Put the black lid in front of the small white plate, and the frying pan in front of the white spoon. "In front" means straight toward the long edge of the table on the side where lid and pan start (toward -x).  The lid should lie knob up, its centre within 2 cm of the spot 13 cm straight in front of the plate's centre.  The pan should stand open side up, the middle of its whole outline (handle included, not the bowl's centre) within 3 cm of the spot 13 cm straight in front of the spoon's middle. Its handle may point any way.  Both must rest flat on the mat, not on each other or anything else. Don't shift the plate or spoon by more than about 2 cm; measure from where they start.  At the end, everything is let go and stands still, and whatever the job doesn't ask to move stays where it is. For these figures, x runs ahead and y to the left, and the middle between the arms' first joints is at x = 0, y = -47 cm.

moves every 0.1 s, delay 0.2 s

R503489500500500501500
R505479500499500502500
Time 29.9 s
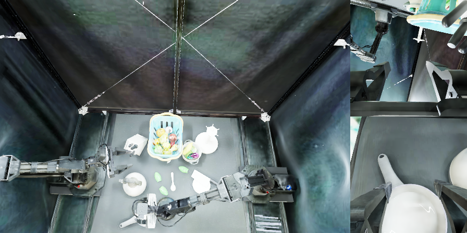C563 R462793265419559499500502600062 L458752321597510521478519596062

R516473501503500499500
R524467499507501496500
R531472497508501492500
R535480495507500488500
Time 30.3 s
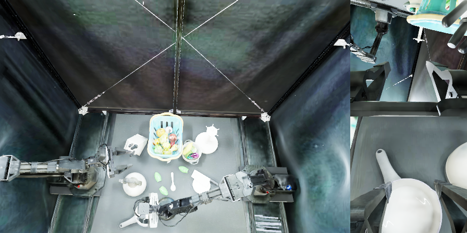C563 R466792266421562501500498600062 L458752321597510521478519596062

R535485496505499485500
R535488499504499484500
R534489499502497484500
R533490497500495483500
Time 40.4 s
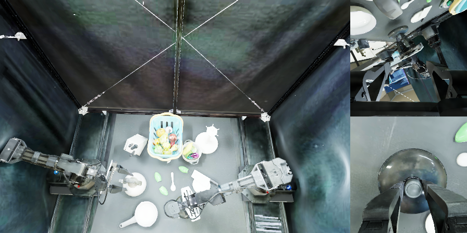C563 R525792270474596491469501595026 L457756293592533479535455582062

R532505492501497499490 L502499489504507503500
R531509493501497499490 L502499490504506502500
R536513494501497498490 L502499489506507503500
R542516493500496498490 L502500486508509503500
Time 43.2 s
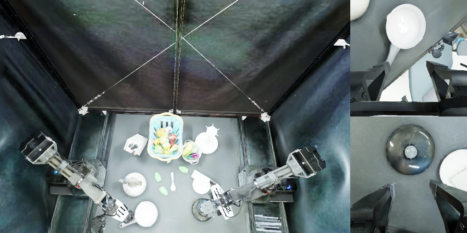C563 R560783272474596489463501593049 L457774258535589470573454450062

R535496512502499497500 L500510492509511505500
R537495513502499496500 L500513493510513506500
R527500508502499496500 L500508495507509504500
R518502505501499496500 L500509496507510504500
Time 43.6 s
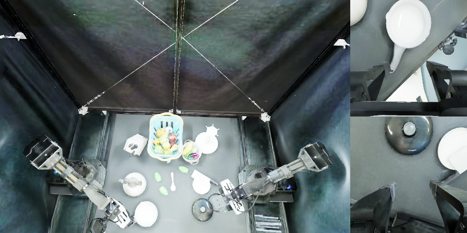C563 R572779276473596489462500593049 L456778256525594477568466435062

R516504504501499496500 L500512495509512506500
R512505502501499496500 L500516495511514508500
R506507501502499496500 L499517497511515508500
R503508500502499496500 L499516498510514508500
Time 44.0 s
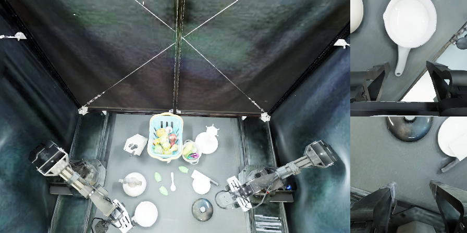C563 R578777279473596488462501593049 L456784255516598485559479422062

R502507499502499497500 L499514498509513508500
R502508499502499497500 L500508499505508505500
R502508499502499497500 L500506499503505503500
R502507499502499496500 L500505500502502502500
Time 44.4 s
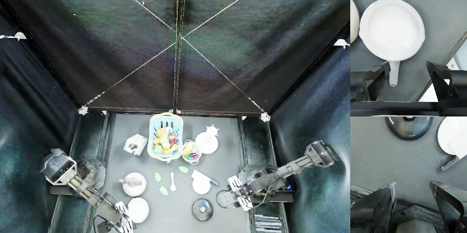C563 R579776279473596488462501593049 L456791254504600496545495411062

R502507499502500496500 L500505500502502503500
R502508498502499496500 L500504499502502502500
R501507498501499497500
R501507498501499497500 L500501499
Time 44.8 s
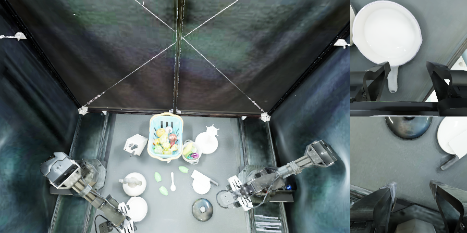C563 R579777279474596489462500593049 L456795254500600500541500409062

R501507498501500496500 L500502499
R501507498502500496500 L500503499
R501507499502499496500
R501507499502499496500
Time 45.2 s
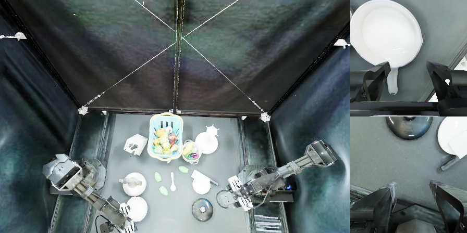C563 R579776279473596489462501593049 L456796254499600501541501409062

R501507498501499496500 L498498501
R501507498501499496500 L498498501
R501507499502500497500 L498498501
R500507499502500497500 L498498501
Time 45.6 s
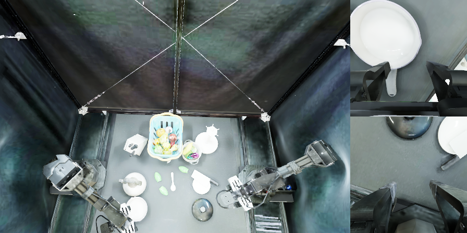C563 R579777279474596488462501592049 L456797254500600501541501409062

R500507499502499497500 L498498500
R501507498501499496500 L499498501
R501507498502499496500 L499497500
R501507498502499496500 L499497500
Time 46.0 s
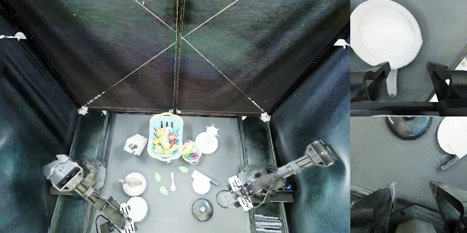C563 R579777279473596489462500593049 L456797254499600501541501409062

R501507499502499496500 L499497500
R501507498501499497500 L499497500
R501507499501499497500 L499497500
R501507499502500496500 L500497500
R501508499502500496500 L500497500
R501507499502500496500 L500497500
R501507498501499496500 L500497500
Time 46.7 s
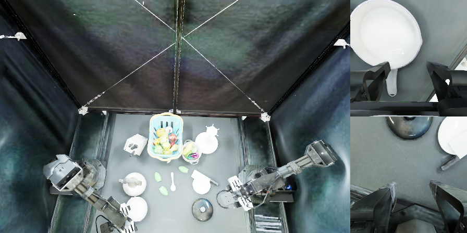C563 R579777279473596489462501592049 L456797254499600501541501409062

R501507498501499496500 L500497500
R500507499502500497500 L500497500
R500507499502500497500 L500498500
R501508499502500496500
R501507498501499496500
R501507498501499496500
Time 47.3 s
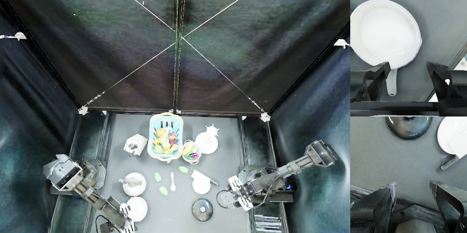C563 R579777279473596489462500593049 L456797254500600500541500409062

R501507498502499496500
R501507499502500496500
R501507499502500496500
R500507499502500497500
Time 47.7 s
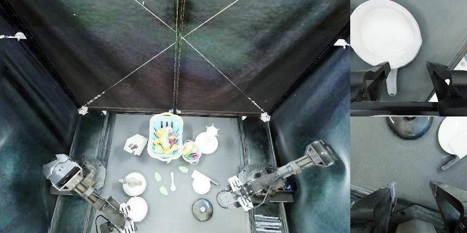C563 R579777279474596489462501592049 L456797254500600500541500409062

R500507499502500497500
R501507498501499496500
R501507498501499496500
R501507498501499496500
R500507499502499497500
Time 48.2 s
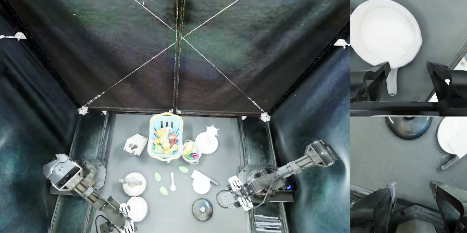C563 R579777279474596489462501593049 L456797254500600500541500409062

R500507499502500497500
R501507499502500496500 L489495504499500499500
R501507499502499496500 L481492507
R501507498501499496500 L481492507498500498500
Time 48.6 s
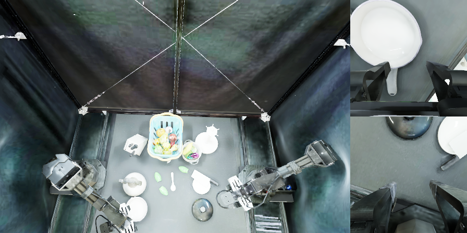C563 R579777279473596489462500592049 L455796254500600500541500409062

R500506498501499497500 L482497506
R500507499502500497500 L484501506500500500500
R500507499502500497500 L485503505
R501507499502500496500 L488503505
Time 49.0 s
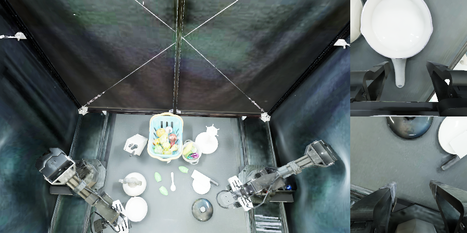C563 R579777279474596489462501592049 L449794257502600498540498409062

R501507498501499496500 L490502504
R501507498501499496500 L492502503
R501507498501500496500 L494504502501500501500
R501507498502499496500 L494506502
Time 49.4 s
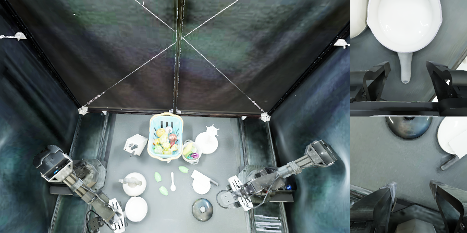C563 R579777279474596489462500592049 L445794259501600499540498408062

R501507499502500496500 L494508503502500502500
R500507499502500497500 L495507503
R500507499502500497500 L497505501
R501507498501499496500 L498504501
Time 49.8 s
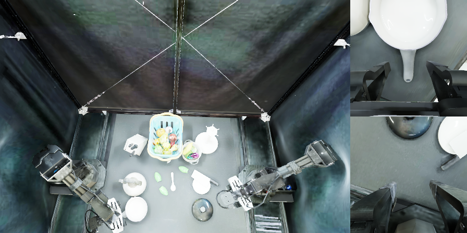C563 R579777279474596489462500592049 L443795259501600499540499408062

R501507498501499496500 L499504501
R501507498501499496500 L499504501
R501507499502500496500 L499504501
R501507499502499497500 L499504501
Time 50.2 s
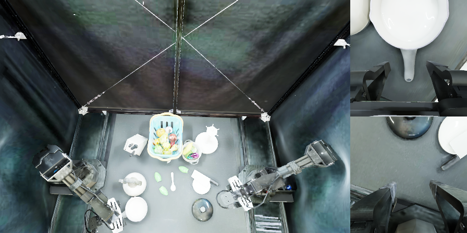C563 R579777279474596488462501592049 L443795260500600500540499408062

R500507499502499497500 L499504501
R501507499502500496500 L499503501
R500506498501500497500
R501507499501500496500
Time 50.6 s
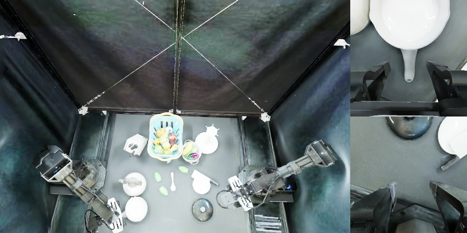C563 R579777279474596489462500592049 L443796260500600500540500408062

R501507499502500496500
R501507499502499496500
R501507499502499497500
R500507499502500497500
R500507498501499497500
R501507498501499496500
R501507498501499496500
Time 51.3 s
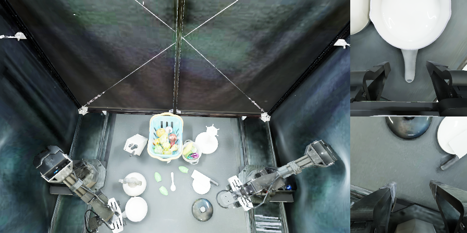C563 R579777279473596489462500593049 L443796260500600500540501408062

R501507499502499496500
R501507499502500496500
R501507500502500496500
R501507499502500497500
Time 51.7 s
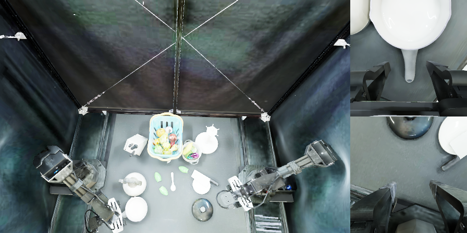C563 R579777279474596488462501592049 L443796260500600500540501408062

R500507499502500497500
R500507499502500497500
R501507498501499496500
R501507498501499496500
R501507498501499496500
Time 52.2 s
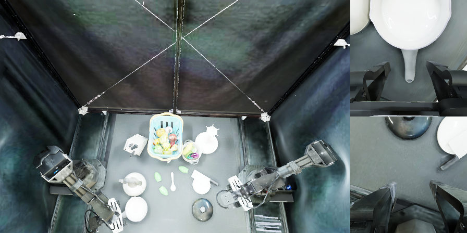C563 R579777279473596489462500593049 L443796260500600500540501408062

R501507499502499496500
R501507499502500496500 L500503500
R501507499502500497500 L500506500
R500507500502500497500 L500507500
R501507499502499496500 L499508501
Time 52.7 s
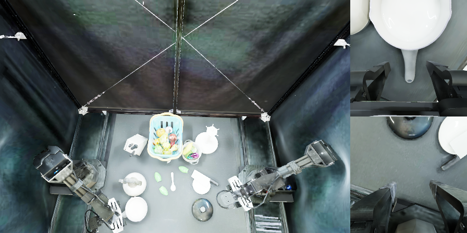C563 R579777279474596488462501592049 L443797260500600500540501408062

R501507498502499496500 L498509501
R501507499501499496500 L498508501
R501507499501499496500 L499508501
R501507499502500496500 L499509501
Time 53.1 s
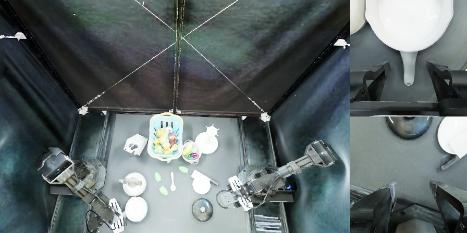C563 R579777279474596489462500592049 L443799259500600500540500408062

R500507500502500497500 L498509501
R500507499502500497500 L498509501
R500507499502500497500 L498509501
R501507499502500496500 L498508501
